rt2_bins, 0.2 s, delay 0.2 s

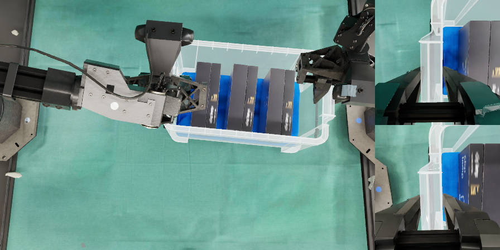R 18 -261 162, -42 3 -90, 10 99 -2, 24. L 41 46 160, 42 -3 -91, -7 -100 0, 24. Camera -157 -7 795, 19 2 -98, 2 -100 -2

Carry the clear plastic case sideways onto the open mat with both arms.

0 128 129 143 128 128 128 255 128 127 143 128 128 128 255
